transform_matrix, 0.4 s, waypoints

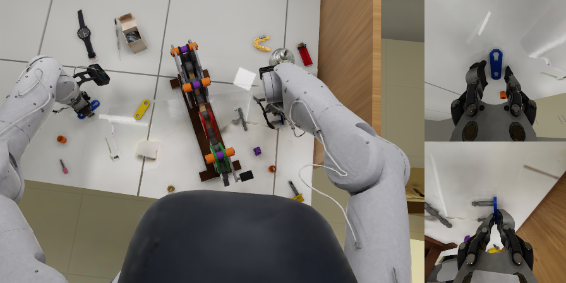R 512 -166 29, 5 -16 -99, 25 -95 16, 5. L 457 452 15, 0 0 -100, -66 -75 -1, 38. Camera 177 14 1030, 21 2 -98, 11 -99 0
right matrix: 0.966 0.253 0.050 0.512 0.258 -0.953 -0.157 -0.166 0.007 0.164 -0.986 0.029; gripper: 0.005
left matrix: 0.752 -0.659 0.005 0.457 -0.659 -0.752 0.004 0.452 0.001 -0.006 -1.000 0.015; gripper: 0.038

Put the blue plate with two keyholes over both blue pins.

right matrix: 0.966 0.253 0.050 0.512 0.258 -0.953 -0.159 -0.166 0.007 0.166 -0.986 0.029; gripper: 0.000
left matrix: 0.752 -0.659 0.005 0.457 -0.659 -0.752 0.005 0.453 0.000 -0.007 -1.000 0.013; gripper: 0.032
